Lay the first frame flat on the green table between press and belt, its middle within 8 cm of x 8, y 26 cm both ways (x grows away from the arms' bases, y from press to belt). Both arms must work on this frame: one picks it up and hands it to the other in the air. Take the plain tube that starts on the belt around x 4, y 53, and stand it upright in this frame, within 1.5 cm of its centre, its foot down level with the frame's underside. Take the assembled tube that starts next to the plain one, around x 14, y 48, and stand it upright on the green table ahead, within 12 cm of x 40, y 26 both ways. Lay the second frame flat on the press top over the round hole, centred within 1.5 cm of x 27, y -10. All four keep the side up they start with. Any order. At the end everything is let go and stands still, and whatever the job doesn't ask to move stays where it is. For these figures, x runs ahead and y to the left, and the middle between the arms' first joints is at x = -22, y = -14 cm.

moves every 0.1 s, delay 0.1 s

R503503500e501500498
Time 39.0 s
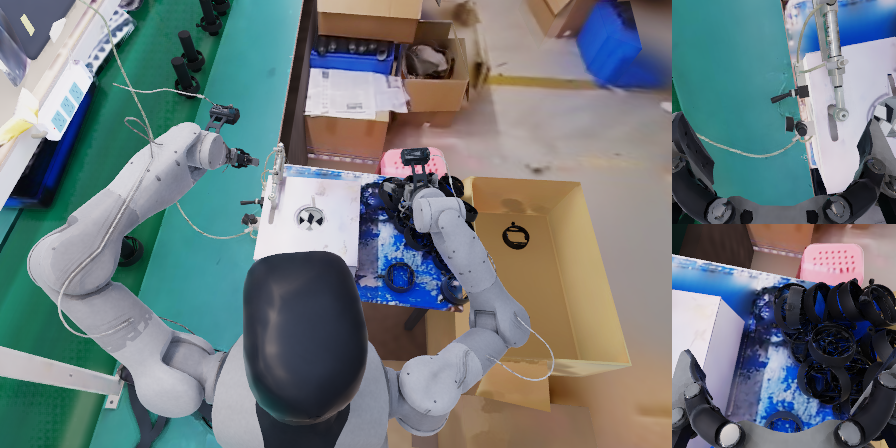C561 R560723413489559580599501513127e608728312 L440709420512583555598499479126e400645313

R511512498499500499500e506502491
R523526495497500497500e511503481
R534538491495500495500e516502471
R543548485493500495500e519500462
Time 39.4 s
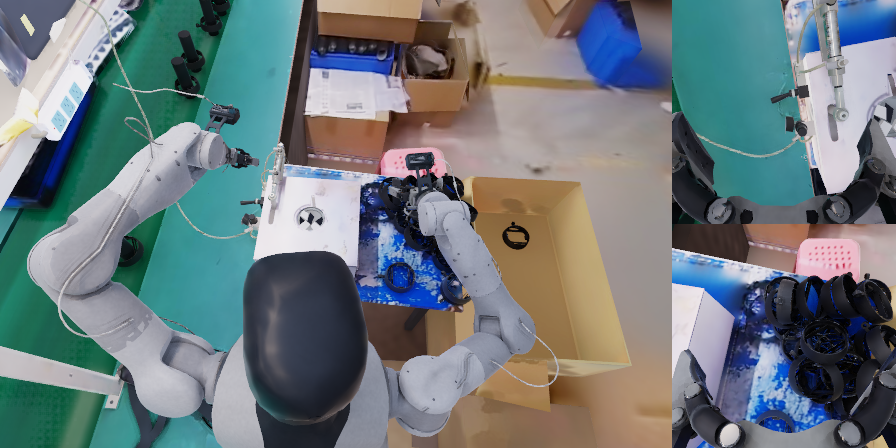C561 R566730412490561579599499513127e611729306 L440709420512583555598499479126e400645313

R548556478492499495500e521496454
R552560470491499494500e521490448
R553560461490498494500e519481445
R551558453489497495500e516472444
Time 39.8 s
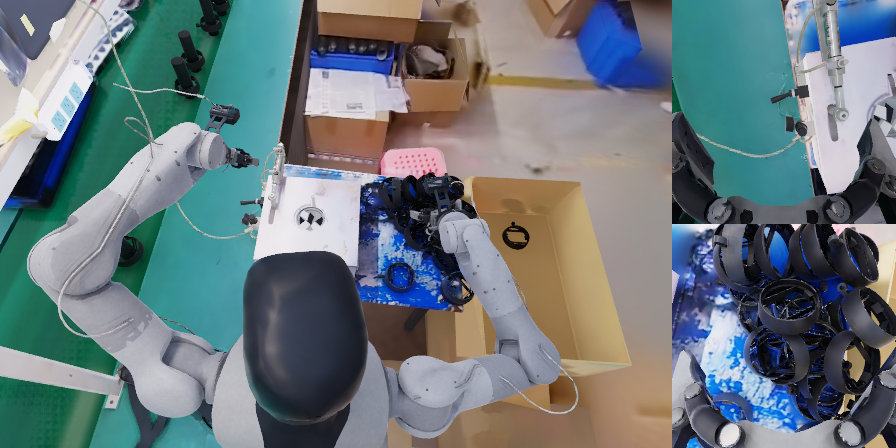C561 R585751404493569573598493516127e619725288 L440709420512583555598499479126e400645313

R549553447489496496500e511461447
R544545443489496497500e506452452
R538537441488496498500e500445460
R531527443489496499500e494438470
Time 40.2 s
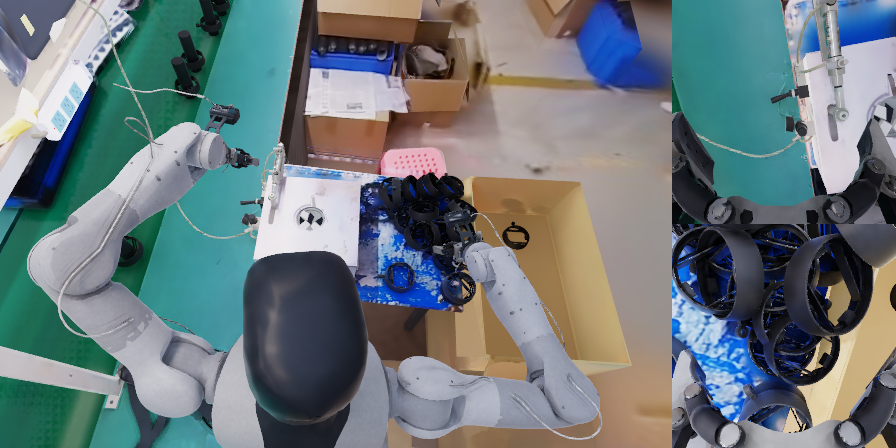C561 R604769384492578562597491523127e624709269 L440709420512583555598499479126e400645313

R524518447490496499500e488434482
R518510451490497500500e484436491
R512503458491497501500e480439501
R507498466493497502500e477445508
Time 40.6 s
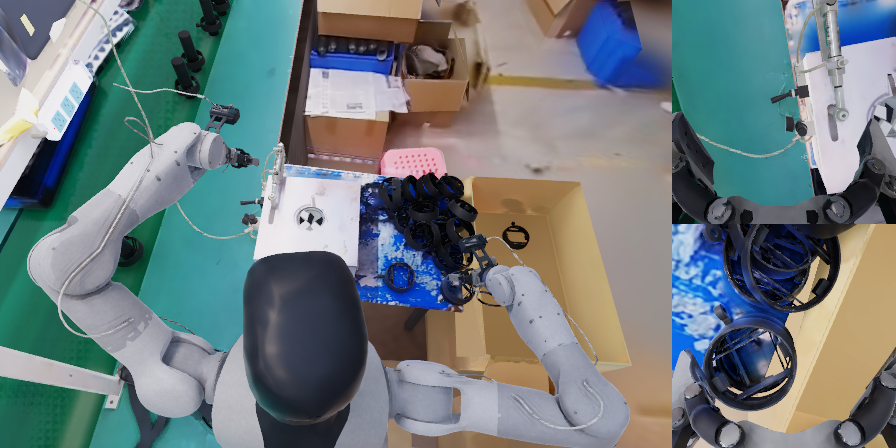C561 R613775365489585552596495529127e619685261 L440709420512583555598499479126e400645313

R502496473494498502500e477452514
R500496479494499501500e478460517
R498496485495499501500e481469517
R497496491497499501500e485479514
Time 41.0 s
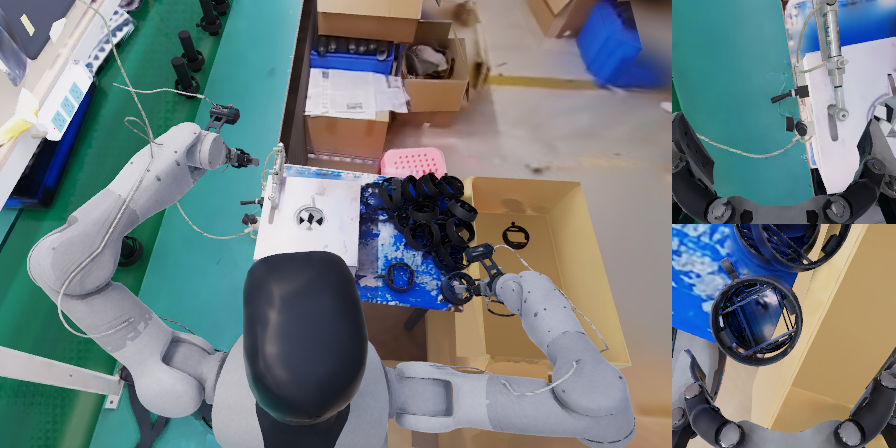C561 R614772356485588545595500532127e611667265 L440709420512583555598499479126e400645313

R498498495e491488509
R499500497e497495504
R499501498
hold
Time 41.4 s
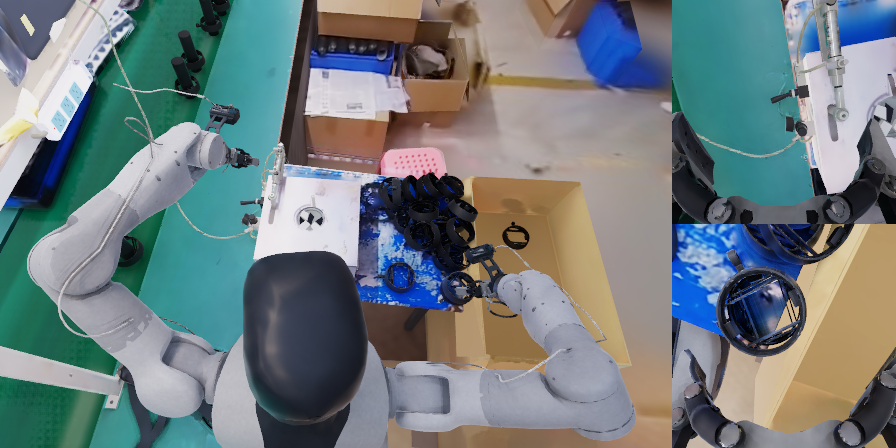C561 R614771354484589544595501532127e607662268 L440709420512583555598499479126e400645313

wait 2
R495504502
R491508505499499501500
R486512507
R486514507500500502500
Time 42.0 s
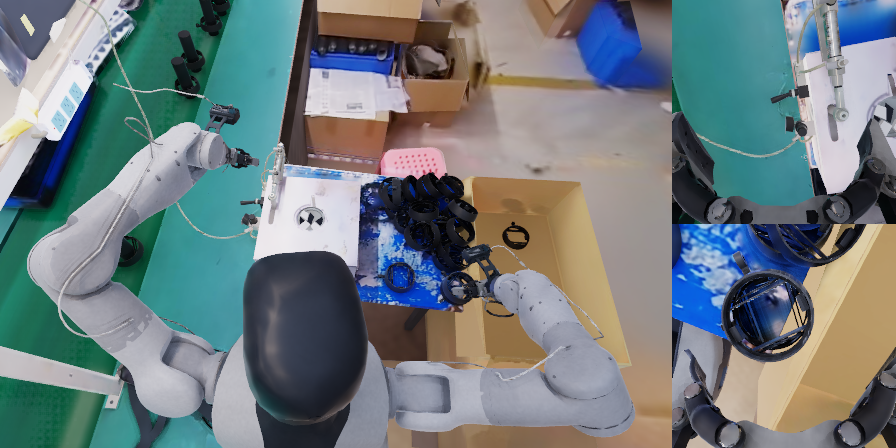C561 R612773355484589543594502533127e608663269 L440709420512583555598499479126e400645313

R490510504
R493509503
R494510504
R493511503499499501500
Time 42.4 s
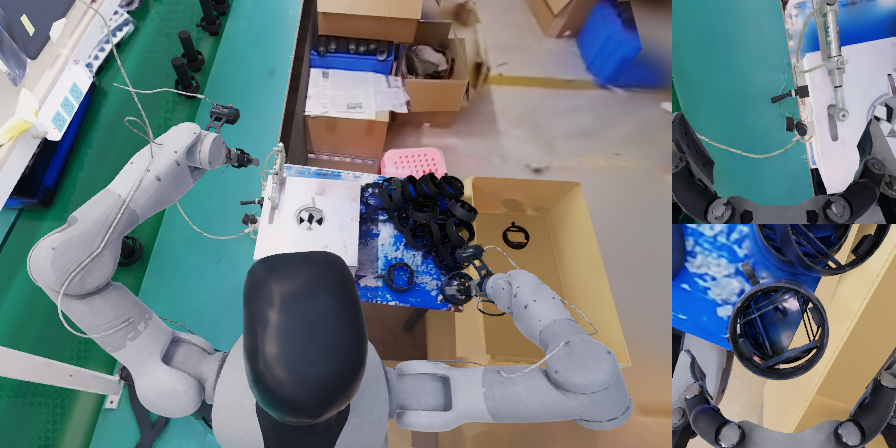C561 R608777356482589543595503532127e610665272 L440709420512583555598499479126e400645313

R495509502
R499508502
R500508501
R500506501
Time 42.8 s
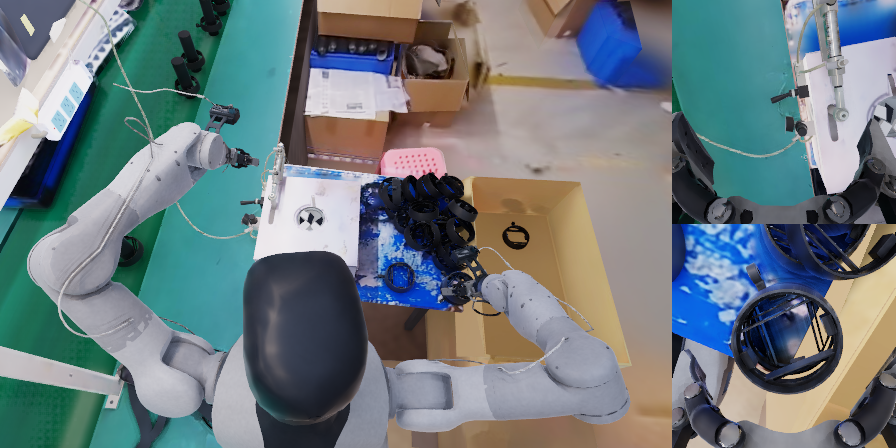C561 R606781357481589542594505533127e611667274 L440709420512583555598499479126e400645313

R500506501
R501506501
R501504501
R501501501500500499460
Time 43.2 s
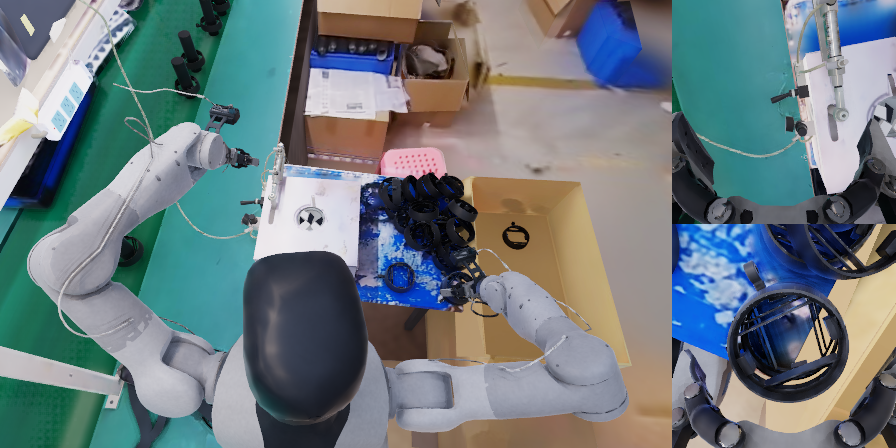C561 R606784357481589542594505533127e613669275 L440709420512583555598499479126e400645313

R501500501501500499460
R498500500500500501460
R495502498500500502460
R495502498500500502460
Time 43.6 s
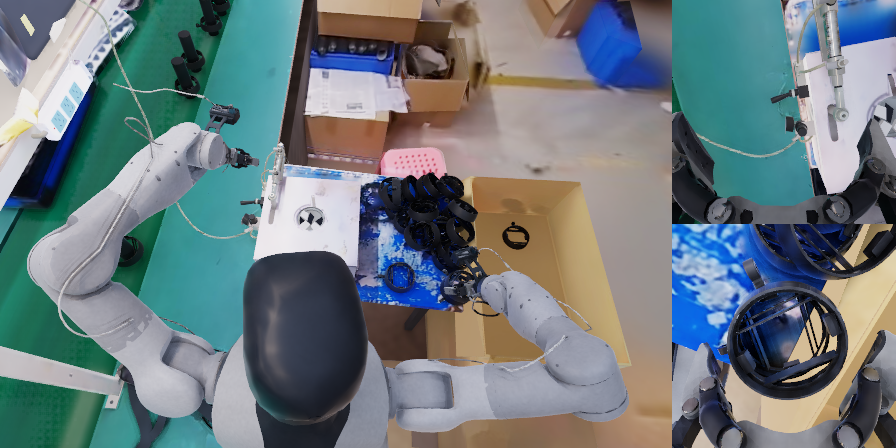C561 R608783357483589543595502533105e612669275 L440709420512583555598499479126e400645313

R495502498499499501460
R495502498
R495502498
R495502498
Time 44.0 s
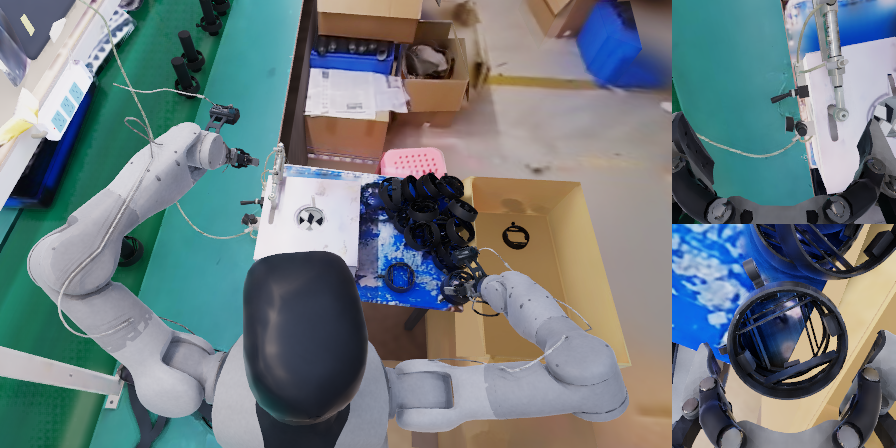C561 R608783357483589543594502533105e612669274 L440709420512583555598499479126e400645313

R495502498
R495502498
R495502498
R495502498
R495502498
R494493498
R492484497
R487473501
R480468503501499500490
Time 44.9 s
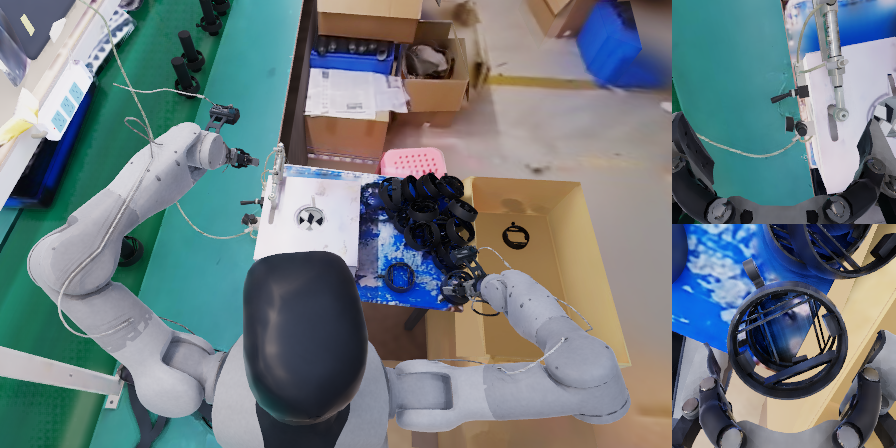C561 R606781356481589542594504533105e611667274 L440709420512583555598499479126e400645313

R466466508502497500490
R458466511501497499490
R451467513501497499490
R449468513501496499490
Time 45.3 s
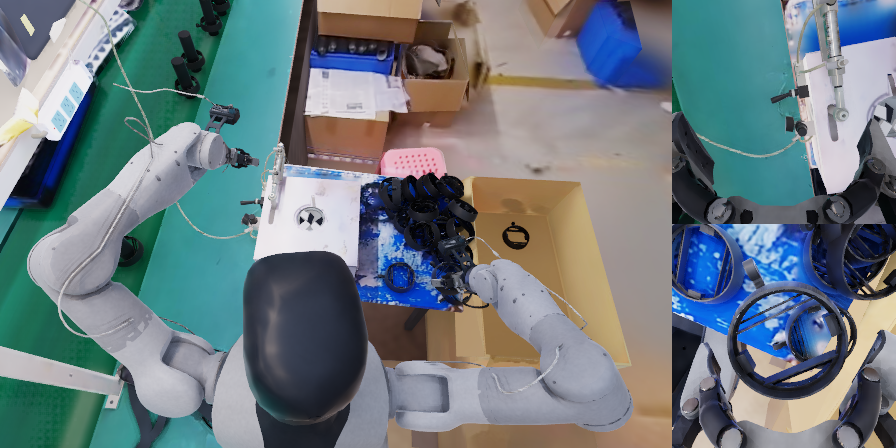C561 R594768358481589541594504534105e605660270 L440709420512583555598499479126e400645313

R448469513501496499490
R449468513501496499490
R449469513501496499490
R449469513501496499490
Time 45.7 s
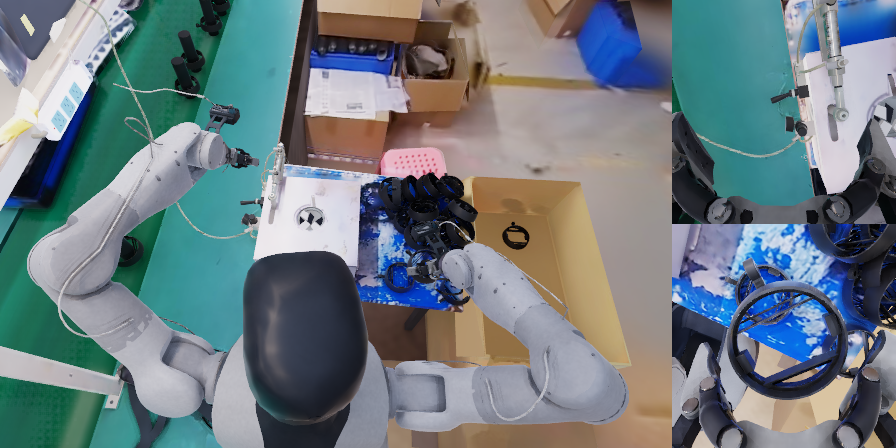C561 R571754363480589541593504538105e599654272 L440709420512583555598499479126e400645313

R449472514501495499490
R449474516501495499490
R449481521501497499490
R448487524501497499490
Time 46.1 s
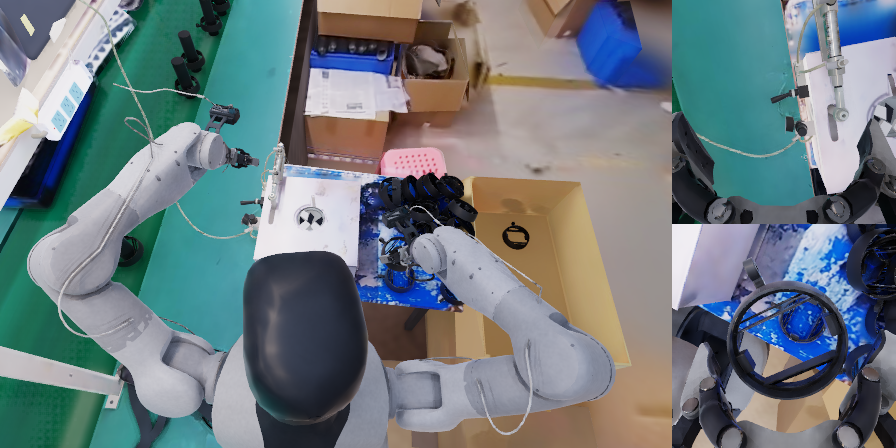C561 R551744367478589541591503542105e592649278 L440709420512583555598499479126e400645313

R447494527501496499490
R447497529501497499490
R447499530500497499490
R447499530
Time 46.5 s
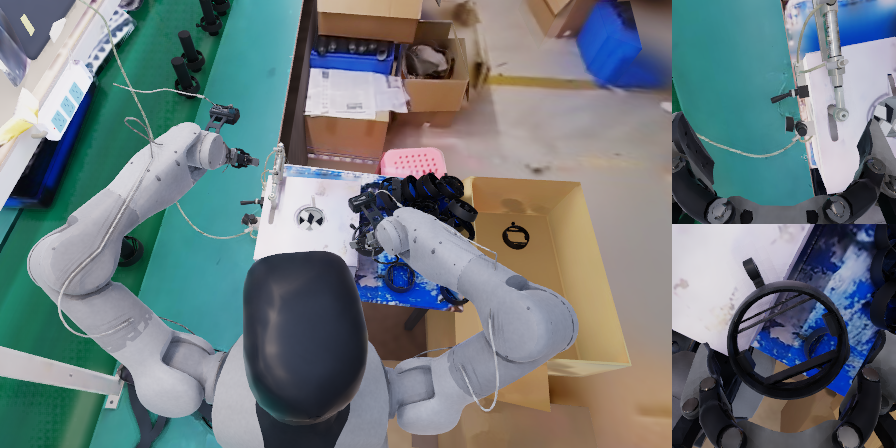C561 R529741377478589541589502545105e580646292 L440709420512583555598499479126e400645313

R447499530501498500490
R447499530501497500490
R449501529
R452503528500498500490
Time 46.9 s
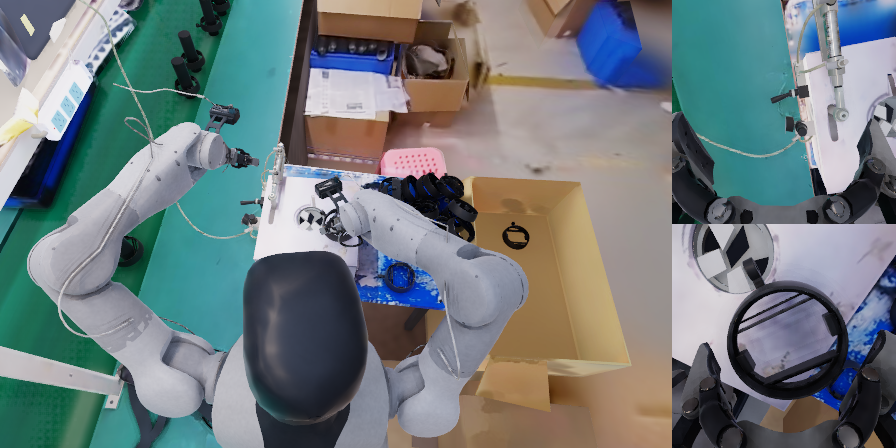C561 R508741388477588541588501548105e565648306 L440709420512583555598499479126e400645313

R458509524
R464514521
R474515515
R481514511
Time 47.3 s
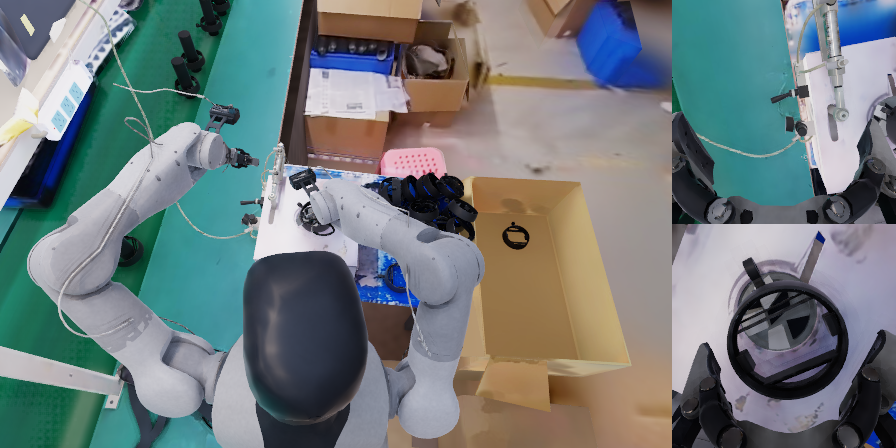C561 R494744396477589540587501549105e553653315 L440709420512583555598499479126e400645313

R491507507
R497502502
R500498501
hold
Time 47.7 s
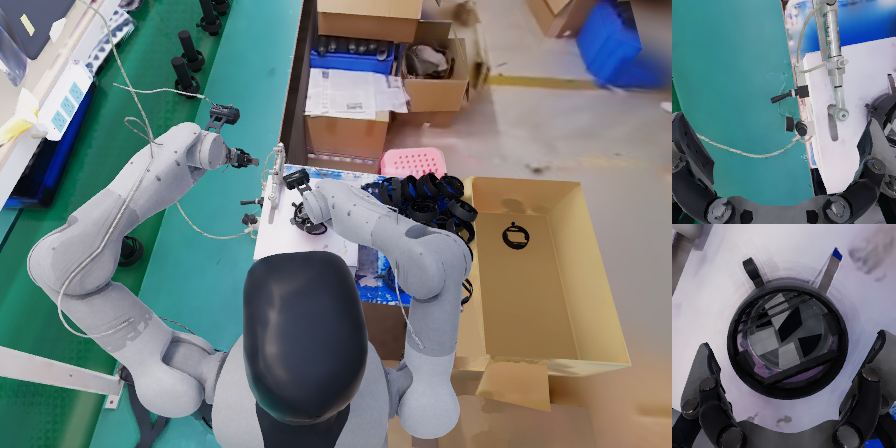C561 R489748398476589540587501549105e549656319 L440709420512583555598499479126e400645313

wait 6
R500502500
R500503500
R500505500
R500507499
R501508499
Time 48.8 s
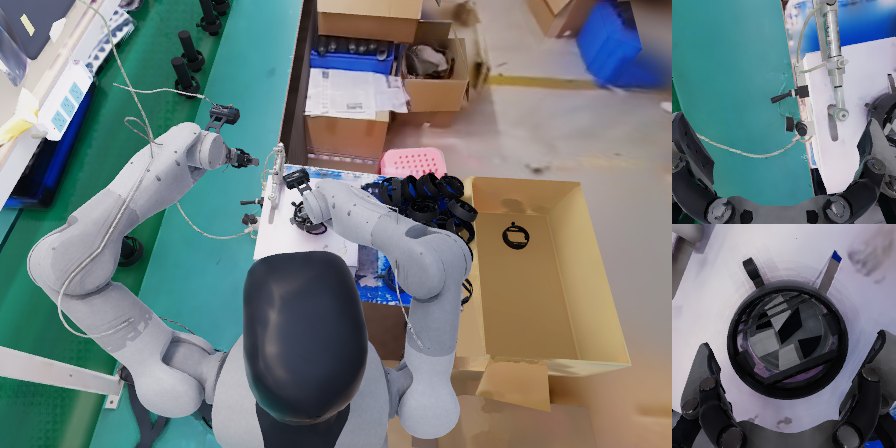C561 R489748399476588540587501549105e549656319 L440709420512583555598499479126e400645313

R501509499
R500508499
R500508499
R501507499
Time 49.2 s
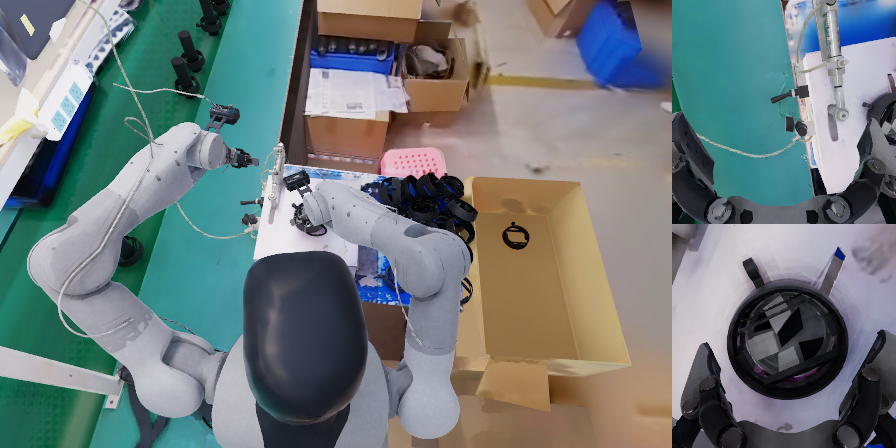C561 R489750399476588540587501549105e549657320 L440709420512583555598499479126e400645313

R500500500
R500500500500500500490
hold
hold
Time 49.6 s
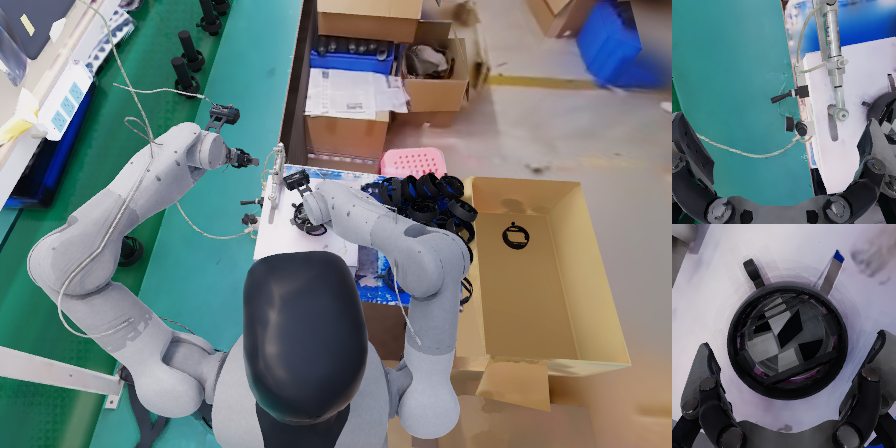C561 R489750399476588541587501549105e549657320 L440709420512583555598499479126e400645313

hold
hold
R500501500500500500523
R500501500500500500523
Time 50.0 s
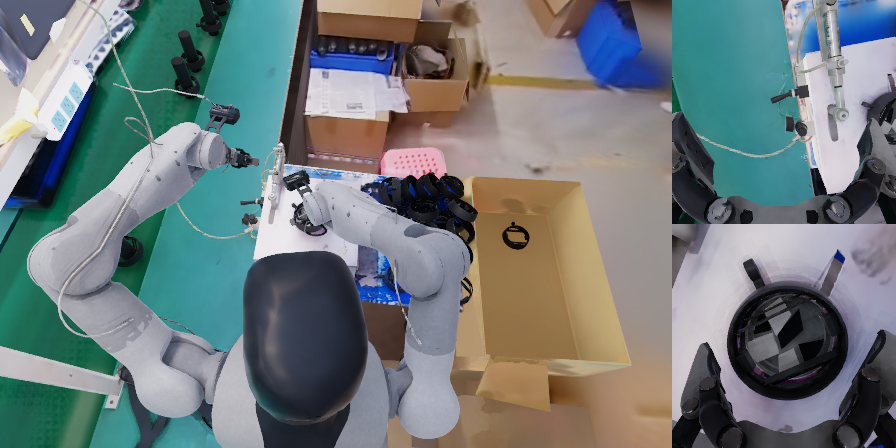C561 R489750399476588541587501549105e549657320 L440709420512583555598499479126e400645313

R500501500500500500520
hold
hold
hold
